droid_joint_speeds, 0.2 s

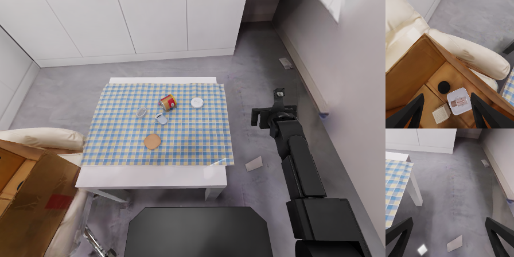R joints -5 7 0 -84 1 0 33, 605 -263 120, 84 -8 -54, 0 -99 14, 99. L joints -26 -52 16 105 41 35 -55, 392 588 225, 42 49 -76, 53 -82 -22, 64. Torso joints 155. Base. Camera 220 25 647, 50 0 -87, 0 -100 0

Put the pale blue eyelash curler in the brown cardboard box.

[0.00, 0.00, 0.00, 0.00, 0.00, 0.00, 0.00, 0.00, 0.68, 0.26, -0.77, 0.41, -0.55, 0.74, -0.38, 0.34, 0.000, 0.000, 0.000, 0.00]
